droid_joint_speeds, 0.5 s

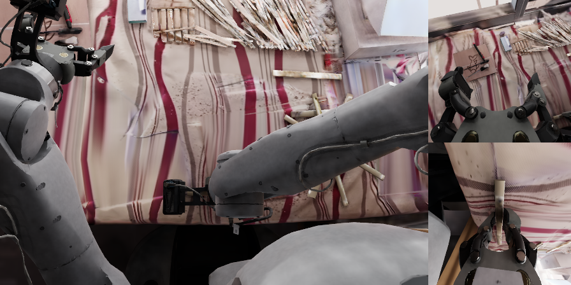R joints 8 -111 -49 -91 16 17 40, 192 71 16, 0 0 -100, 100 0 0, 15. L joints 84 -85 -117 -117 62 -34 -70, 451 348 217, 77 -21 -60, -25 -97 1, 121. Camera 152 204 852, 18 -15 -97, -2 -99 15

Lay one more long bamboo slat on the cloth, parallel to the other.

[-0.10, 0.11, 0.10, 0.00, -0.19, 0.04, 0.15, 0.67, 0.00, 0.00, 0.00, 0.00, 0.00, 0.00, 0.00, 0.00]
